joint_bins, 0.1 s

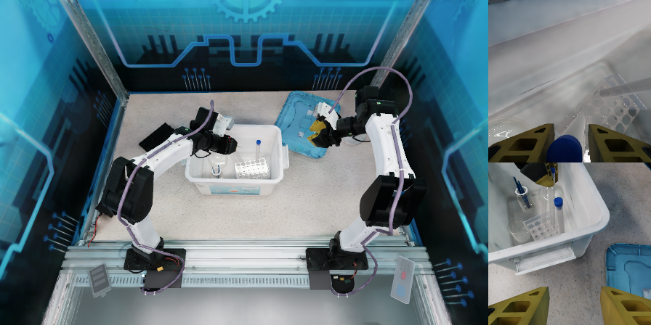R joints -7 95 91 -72 -50 -72, 346 -216 252, 24 75 -62, 95 -31 0, 33. L joints -26 101 72 -24 20 -8, 381 54 132, 36 -54 -76, -49 -80 34, 21. Camera -165 2 959, 50 0 -87, 0 -100 0

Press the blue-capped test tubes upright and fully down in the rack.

128 128 128 128 128 128 91 125 128 129 127 124 128 56
